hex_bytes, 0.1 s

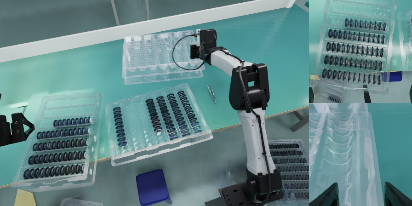R 196 603 752, -7 55 83, 100 0 8, 50. L -401 384 186, -13 87 48, 97 2 23, 98. Camera 699, -5 82 56, 100 6 0

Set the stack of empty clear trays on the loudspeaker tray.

8008008008008008007E4800800800800800800000
